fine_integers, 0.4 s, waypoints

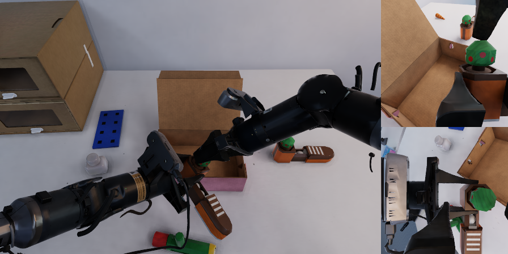R 269 -7 195, 5 73 -68, 50 -61 -62, 71. L 266 33 141, 52 -72 -46, -84 -52 -15, 44. Camera 10 31 575, 65 1 -76, -1 -100 -1
26858,-702,19460,-22666,-5881,-3209,7144,26581,3312,14144,20329,-12657,13534,4399

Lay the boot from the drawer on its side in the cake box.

27873,-6073,20030,-23501,-4553,-6256,7244,28498,4025,16127,23240,-10206,12510,3246
